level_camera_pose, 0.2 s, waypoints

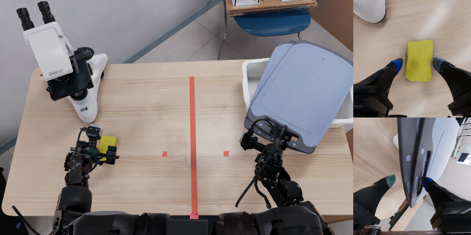R 266 890 311, 35 67 65, 32 -74 59, 66. L -315 975 318, 10 85 52, 98 0 -18, 70. Camera 994, -5 91 40, 100 6 0
R566722328535567565532426559066 L421744330510585552598500482070

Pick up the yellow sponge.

R564724324534569563532428561065 L422744329510585552598500482028
